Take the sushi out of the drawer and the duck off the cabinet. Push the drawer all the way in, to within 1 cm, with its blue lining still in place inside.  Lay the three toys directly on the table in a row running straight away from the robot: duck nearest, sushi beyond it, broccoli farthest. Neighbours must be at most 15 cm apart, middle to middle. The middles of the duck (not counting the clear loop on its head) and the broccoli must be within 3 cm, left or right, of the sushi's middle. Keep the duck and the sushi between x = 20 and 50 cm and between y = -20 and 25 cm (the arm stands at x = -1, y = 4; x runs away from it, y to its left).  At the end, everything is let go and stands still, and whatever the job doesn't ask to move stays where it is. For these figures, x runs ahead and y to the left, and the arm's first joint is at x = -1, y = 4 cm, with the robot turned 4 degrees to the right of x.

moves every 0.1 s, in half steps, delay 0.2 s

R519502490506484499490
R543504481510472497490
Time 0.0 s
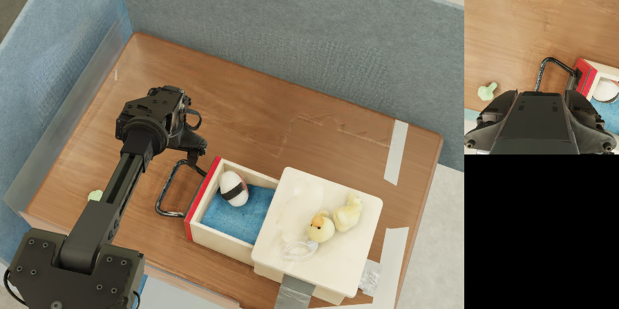C564 R477689341493600501401493515051

R549506476510472497494
R549502478514474498500
R545502477514472500500
R545502479512472500500
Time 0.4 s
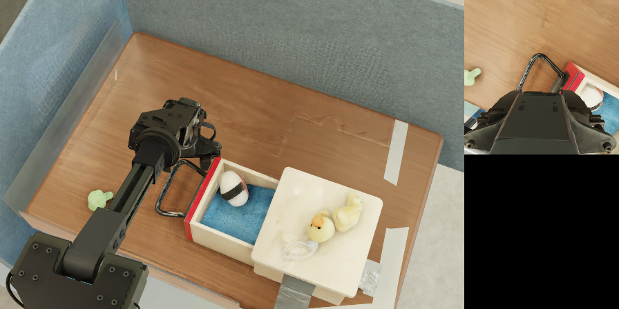C564 R483691338495600505401495489042

R543504481512474498500
R539504481514474498500
R537506480514476498500
R537508480510482499500
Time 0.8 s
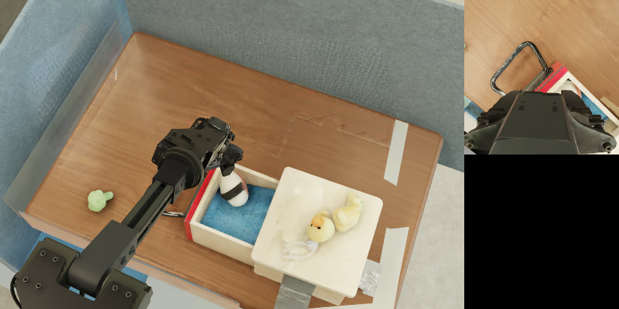C564 R490693334494599512407499462042

R524502487506494501500
R519506490504498500500
R517512492504494500500
R517514490504498500500
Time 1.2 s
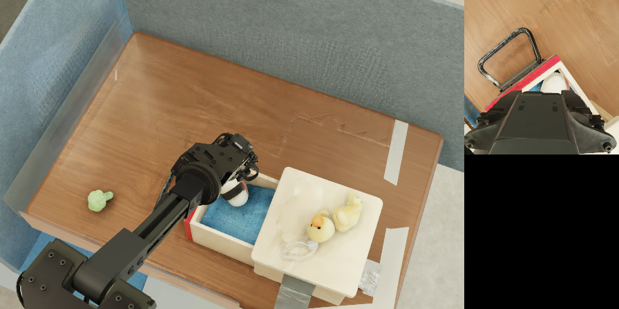C564 R495694332492598517414502450042

R515512490504498502500
R513514490502498502500
R513514490502500502500
R513514492502498502500
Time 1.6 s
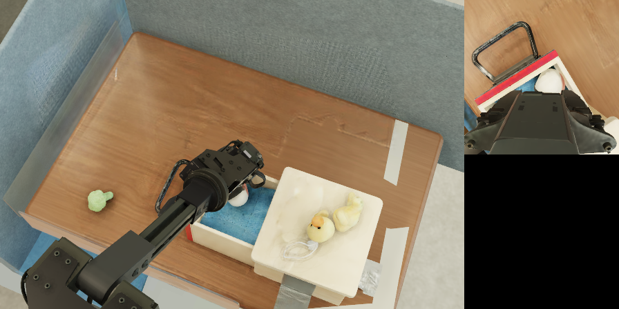C564 R498695331492598521418506443042

R513510492
R509506493
R505504495
R504502497
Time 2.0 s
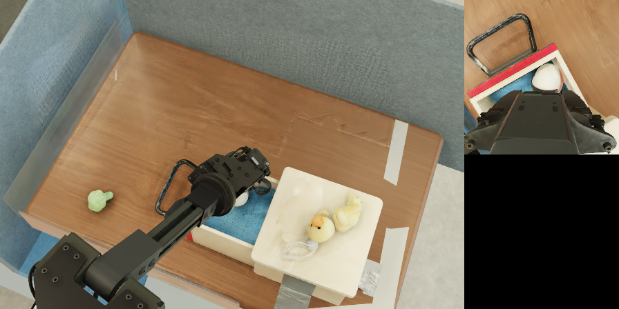C564 R499697331492597521420506440042

R502504496
R502504496
R504502497
hold
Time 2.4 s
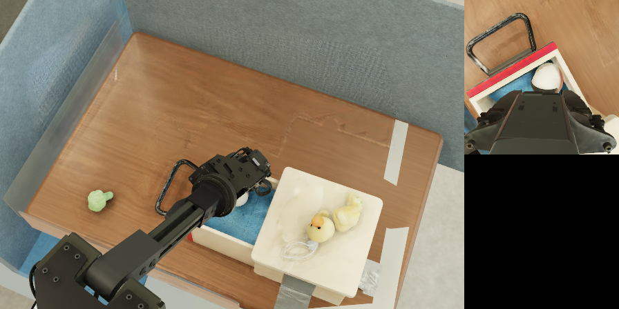C564 R500697330492597521420506440042

hold
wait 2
R497514506
R495524511502498500500
R491528511
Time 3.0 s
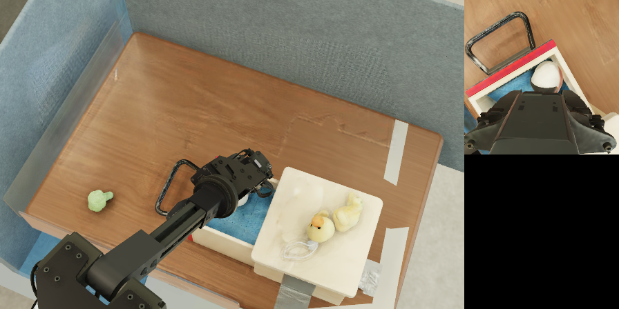C564 R500697330492597522419506442042

R493516507
R493512505
R493514505
R493516507
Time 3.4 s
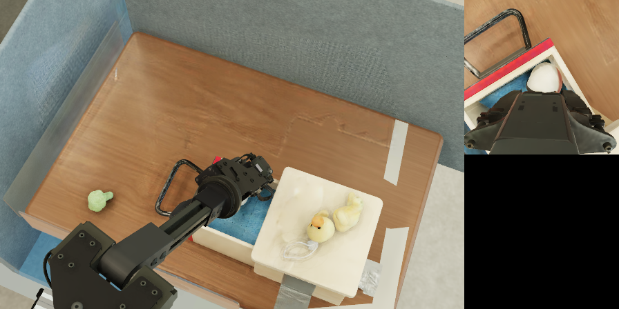C564 R501702331491597522418506443042

R491516507
R493514507
R493514507
R493510505
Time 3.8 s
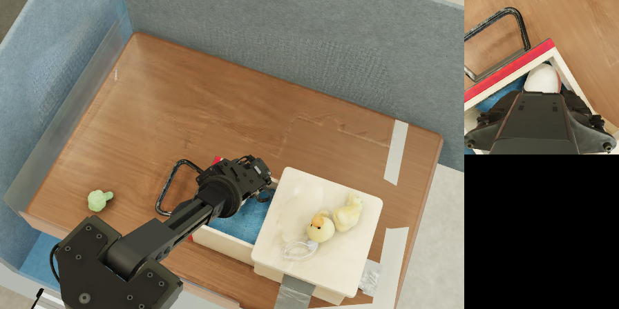C564 R500704332491597522418506443042

R496504503
R496502503
R496500503
R496498503
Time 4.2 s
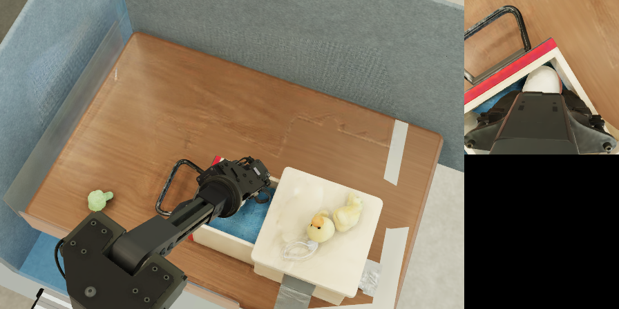C564 R500706332491597522418506443042

R496498503
R496498503
R498500504
hold
hold
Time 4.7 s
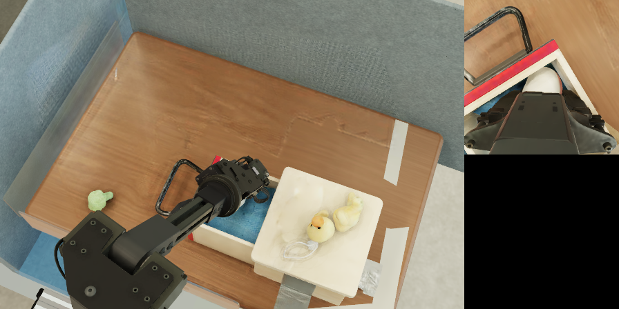C564 R500706332491597522419506442042

hold
R500498502500500500460
R500500500500500500460
R502500500500500500469
R502500500500500500469
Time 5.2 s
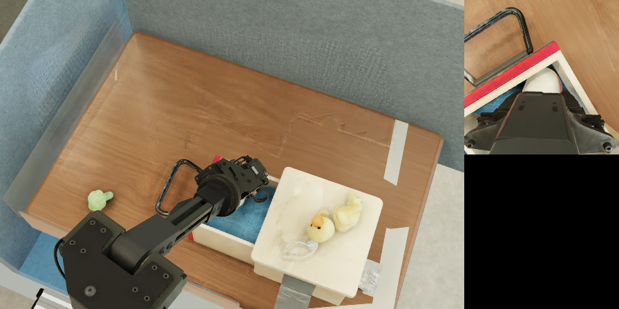C564 R499706333491597522419506442032

R500500500500502500469
R500478496
R505456495
R505444495
R510436497500500498490
R510426497493500493490
R511418495483500488490
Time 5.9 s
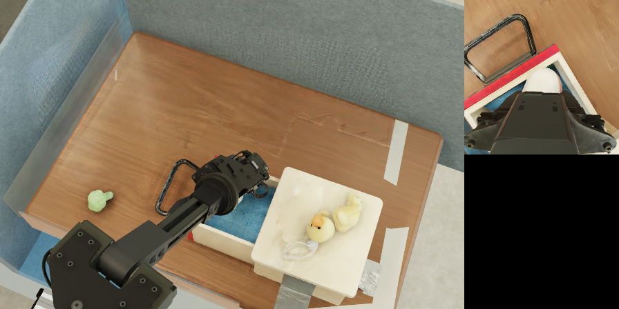C564 R499700332489597521419504441032

R508446499491500491490
R502478502
R502494498
R502494498
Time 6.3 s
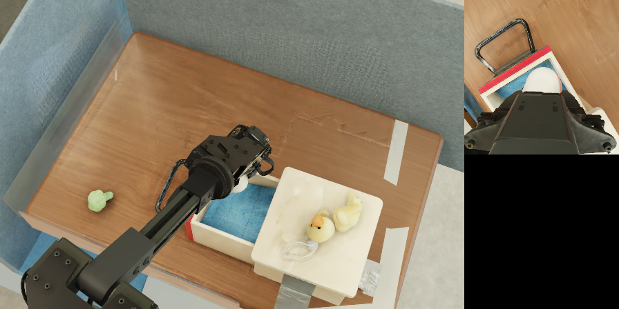C564 R500689332493599515419503441032

R502494498
R502494496
R502494498
R504496500
hold
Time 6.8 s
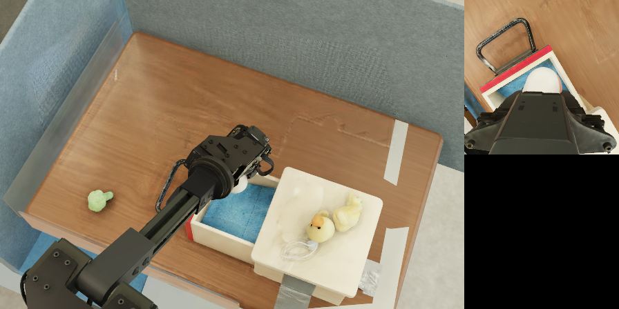C564 R500689331493599514419503441032

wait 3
R485496524492510497490
R471492551485518494490
R463492558485510494490
R461512556480510496490
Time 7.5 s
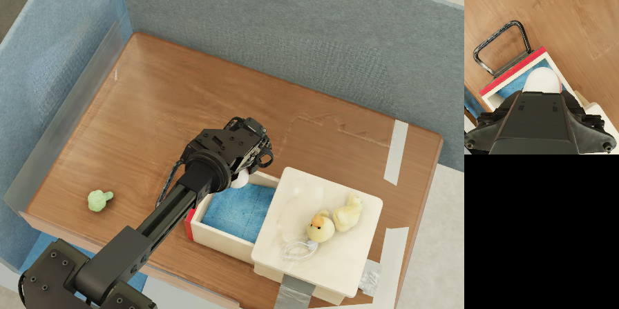C564 R499686334497599512415504448032

R464520560477518493490
R470522547482512496490
R468536544482510498490
R472542547478516495490
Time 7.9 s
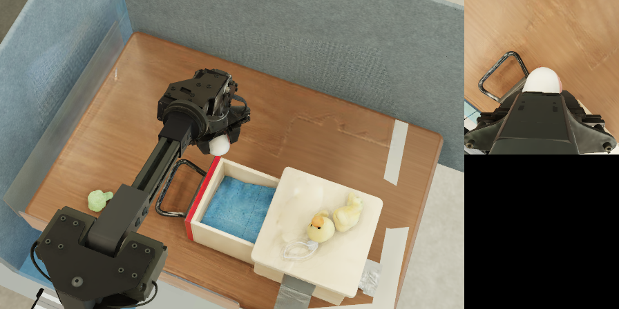C564 R493686346502600499409502458032

R472544545480512496490
R476558533484508496490
R482570528488508497490
R485572524490506499490
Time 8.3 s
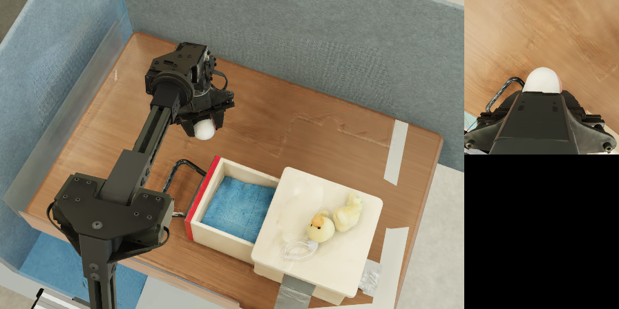C564 R488692354505599487405501468032

R488550515492502499490
R495542507
R498542504
R498546502
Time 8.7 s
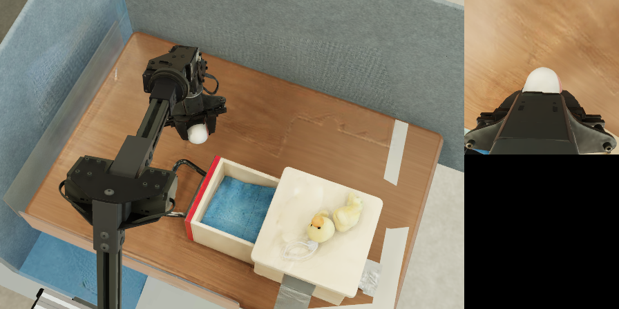C564 R485703358505598480404500472032

R498540500
R498534500
R498530498
R498528498
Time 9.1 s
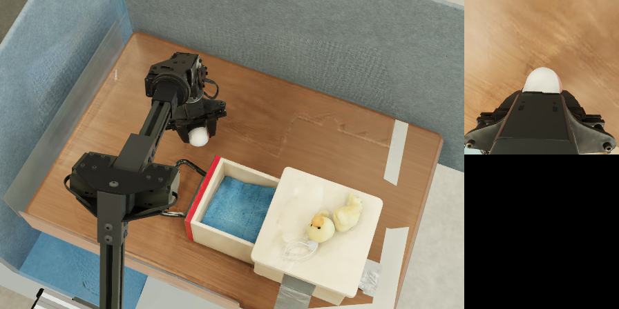C564 R485708359506598481404500473032

R499526496
R497528496
R496526498
R499522496
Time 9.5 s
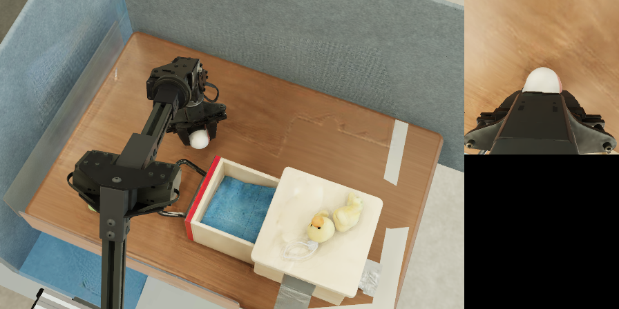C564 R485711360506598482404501473032

R499516496
R499512496
R499512496
R499512496
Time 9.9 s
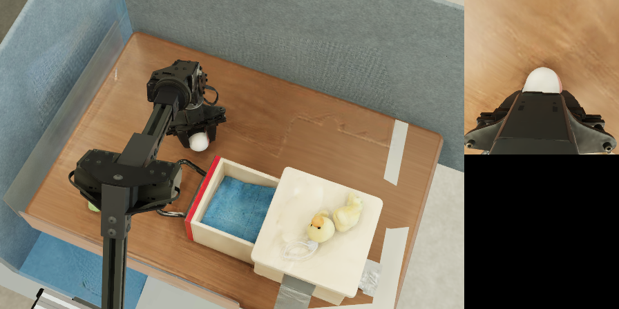C564 R485713360506598481404500473032

R499510496
R498506498
hold
hold
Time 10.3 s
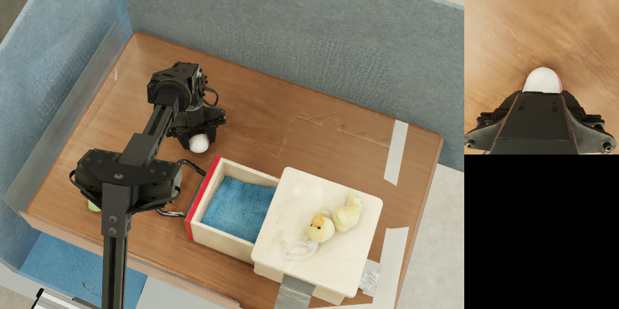C564 R485714359506598481404500472032

hold
hold
R500500500500500500521
R500500500500500500520
R500498500500500500516
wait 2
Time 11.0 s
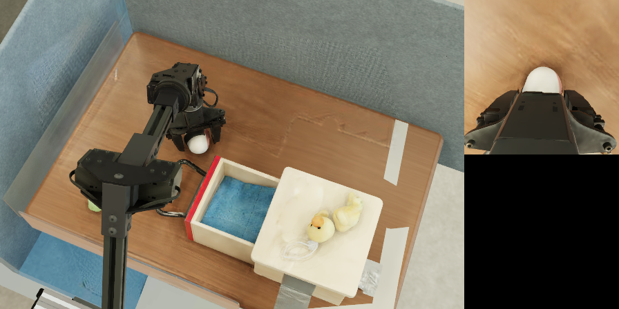C564 R485715359506598481404500472048

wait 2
R496460498504514500500
R493422493506530501500
R479414487510534499500
R466422482512534500500
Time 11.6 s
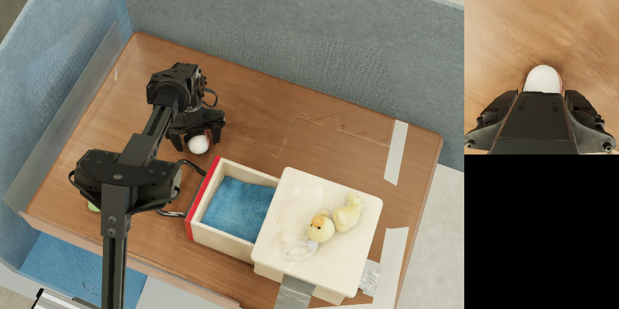C564 R485714359505598481403501476050

R449448471510532501500
R437464468510532501500
R434482466508528501500
R434492467510524501500
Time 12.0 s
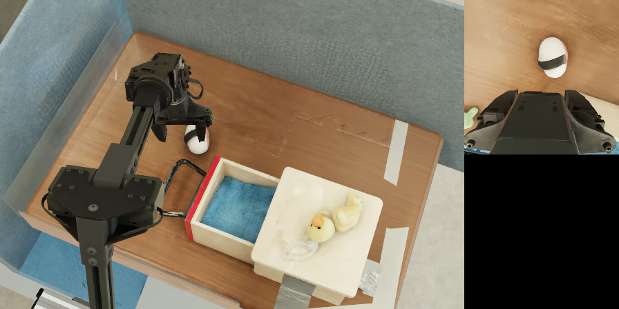C564 R478700353504599485400505505050

R441498470508520503500
R443500471508520503500
R438506466508524501500
R441506468508518501500
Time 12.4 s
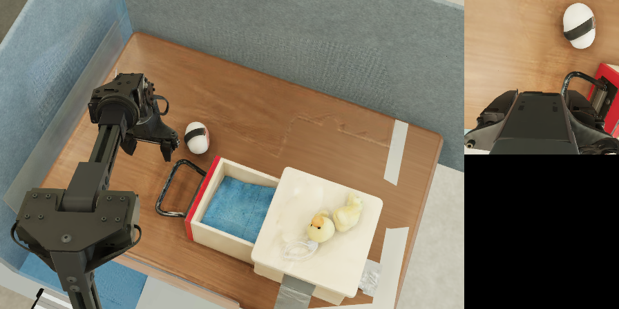C564 R467700346502599488403505524050

R443508471508518503500
R451510474508524501500
R458508479508518501500
R468510484506510501500
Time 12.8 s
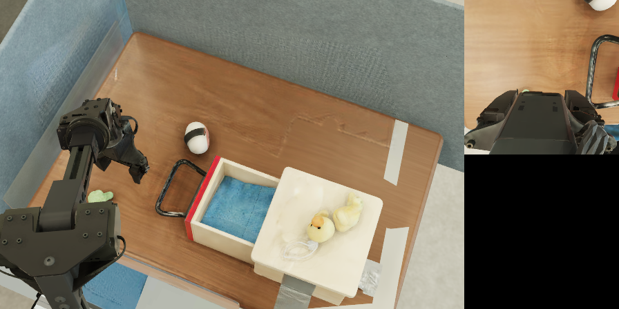C564 R456703340501600492409505541050

R475510489504506502500
R481510490502504502500
R485510492
R485508494502504500500
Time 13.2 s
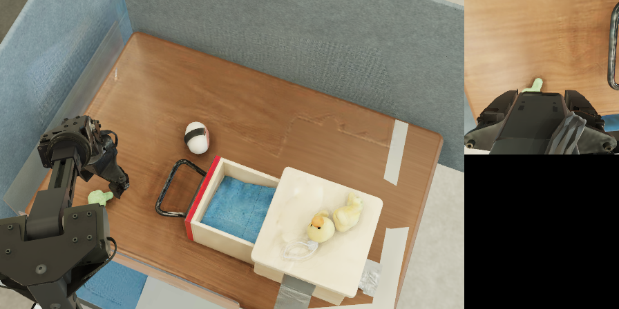C564 R450706336501600495413503549050

R487506494
R488506497502502500500
R491506495
R491506495502502500500
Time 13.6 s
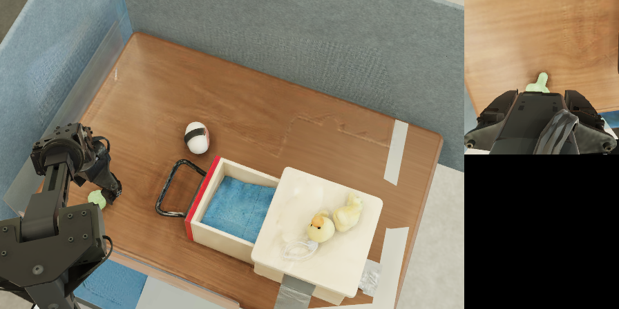C564 R447707335500600496414502552050

R494504497
hold
hold
hold
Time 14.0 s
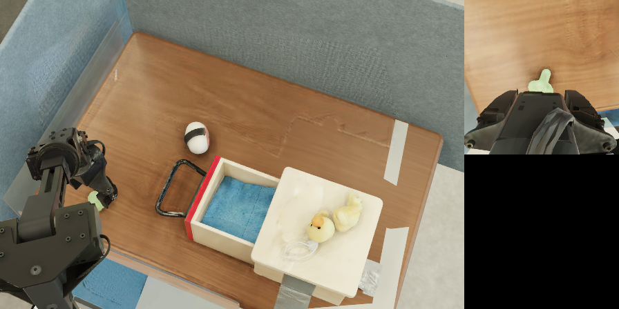C564 R446708334500600497415502553050

R498514500
R498524500
R499528496
R498518498
R498514498
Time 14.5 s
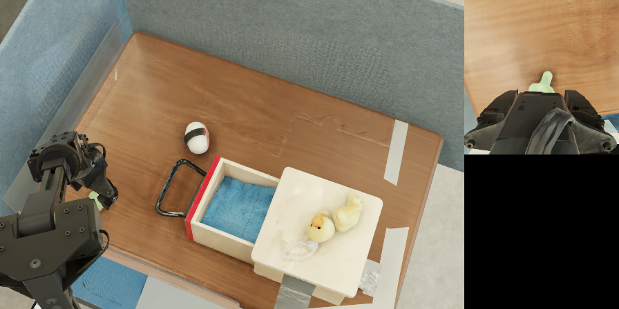C564 R446711334500600498415501553050

R500514500
R500516498
R500516500
R500516498
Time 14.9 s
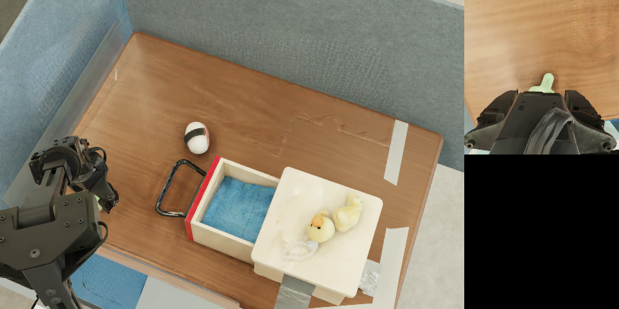C564 R445714334500600498415501553050

R502514498
R502508498
R500504498
hold
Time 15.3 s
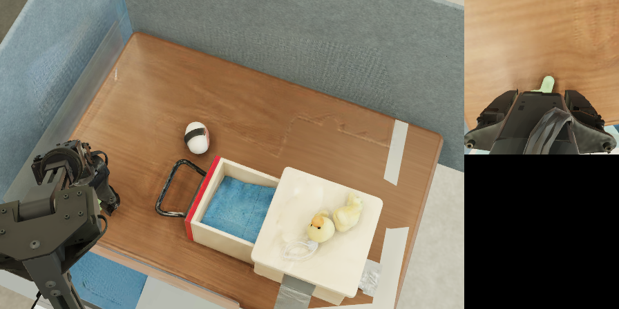C564 R445716334500600498415501553050

hold
R500500500500500500460
R500502500500500500460
R500500500500500500463
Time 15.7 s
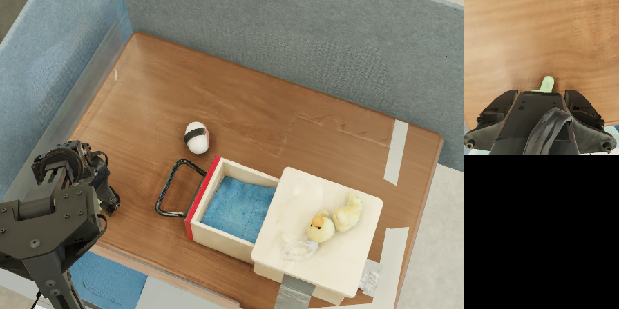C564 R445717334500600498415501553044

R500500500500500500470
R500500500500500500471
R500502500500500500471
hold
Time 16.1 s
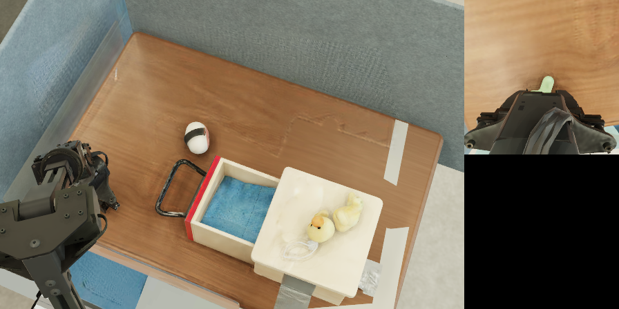C564 R445717334500600498415501553030

R498460504
R495420505
R495434507
R494468513508500503490
R497490506
R498492504
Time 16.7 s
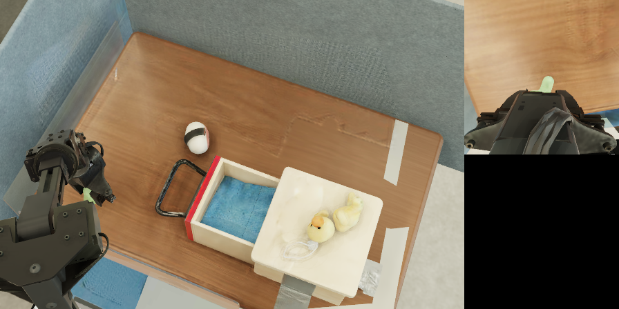C564 R445709334501600497415502553030

R498492504
R498492504
R498494504
R498494504
R500496502
hold
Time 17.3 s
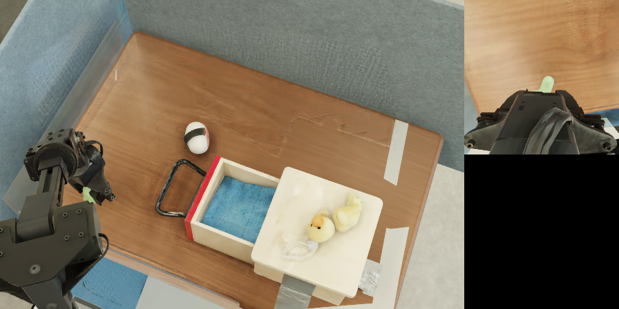C564 R445708334501600497415502553030

hold
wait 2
R522496519
R543490540
R556488549504502500490
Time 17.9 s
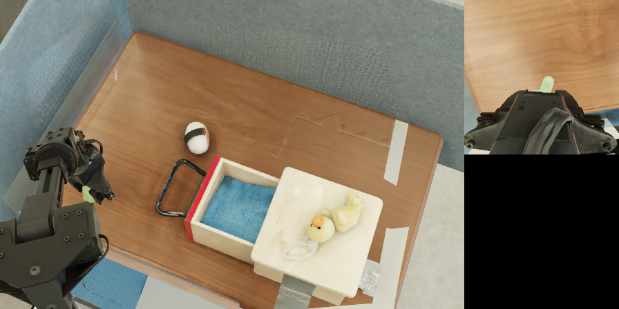C564 R445707335501600498415502552029

R546496534
R544500532
R551498543500502500490
R561496548
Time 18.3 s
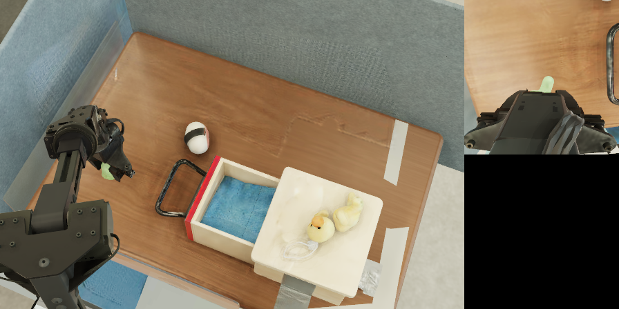C564 R453704343501600501414500551029

R544502532
R542504532500504500490
R549502542
R558502550502502500490
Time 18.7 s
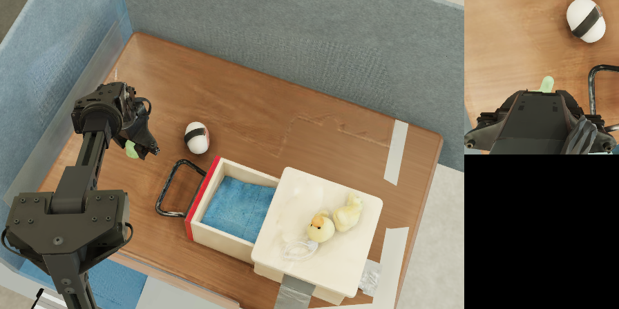C564 R462702351502600502414500551029

R544508532
R545508530500504500490
R549506542
R558508550502502500490
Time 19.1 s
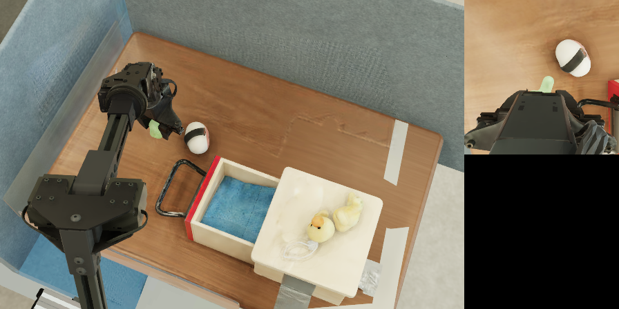C564 R471702360502600504414500551029

R544512532
R541520529500504502490
R547524540502502502490
R553532541502502500490
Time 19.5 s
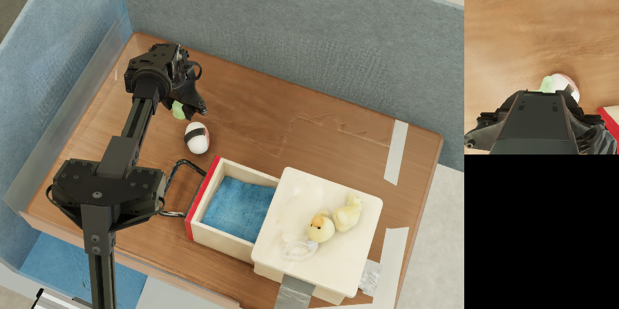C564 R479702368503600506414499551029

R541528527
R528536516
R517540510
R513542506
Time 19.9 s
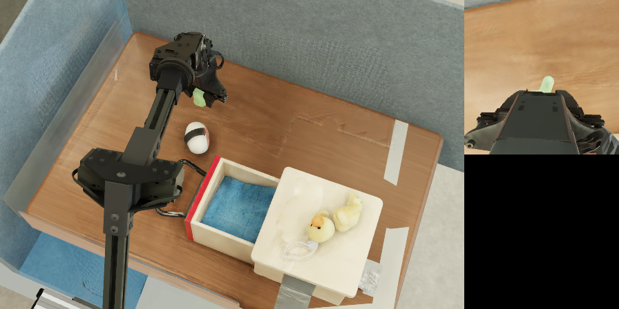C564 R486705375503600508415499552029

R513536506
R511528505
R512526503
R509522505
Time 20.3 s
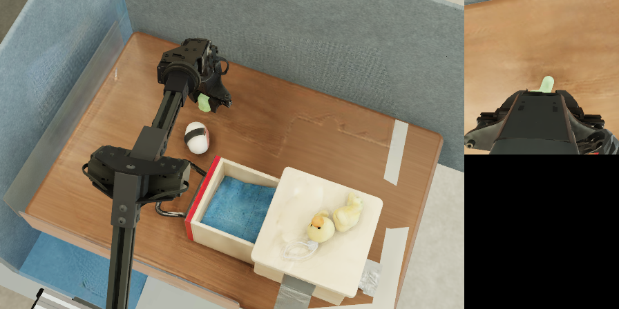C564 R488711377503600505414500552029

R509522505
R511524505
R509522505
R508516503
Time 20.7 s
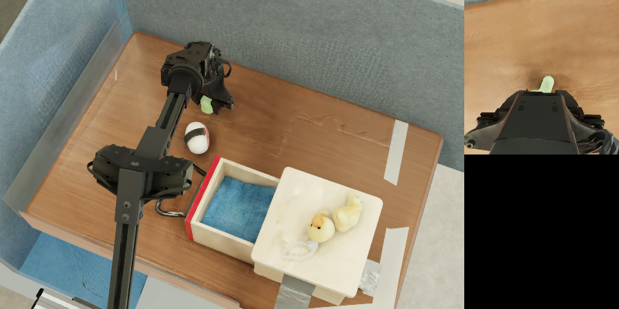C564 R489714377503600505414500552029

R506510501
R506508501
R506506501
R506508501
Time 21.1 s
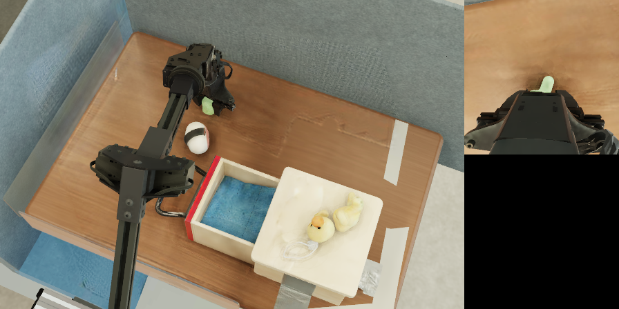C564 R490716378503600505414500552029

R506508501
R506504501
hold
hold
hold
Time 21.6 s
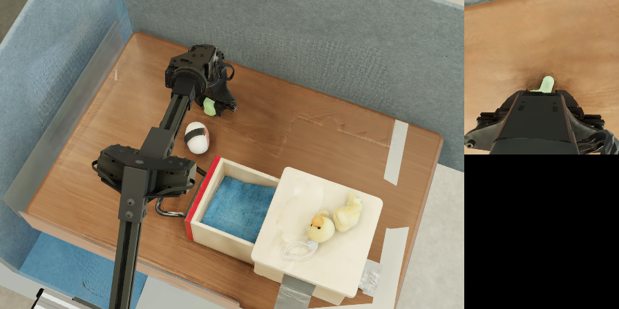C564 R490716378503600506415499552029

hold
R500502500500500500523
R500502500500500500523
R498500500500500500519
hold
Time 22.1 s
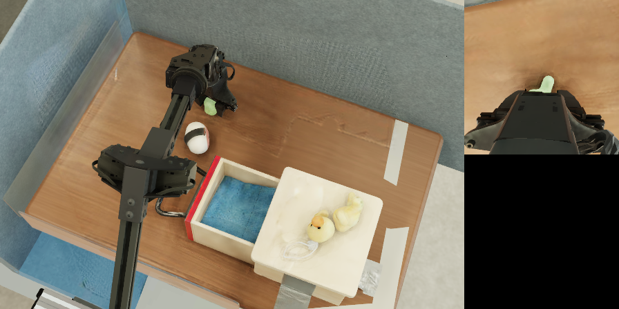C564 R490717378503600506415499552040

hold
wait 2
R480462479498504502500
R463422459498506502500
R447404443496508501500
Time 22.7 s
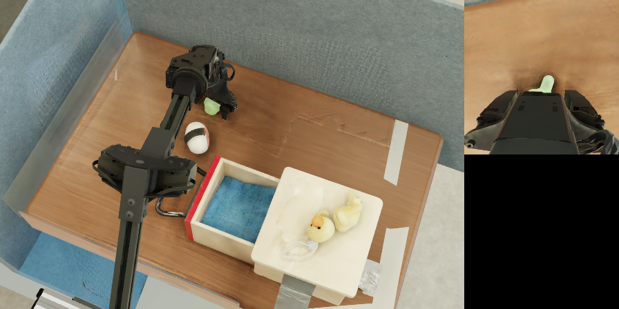C564 R490717377502600505415499552051

R435406437496510501500
R433440437496506501500
R443464442496502500500
R447476443496502500500
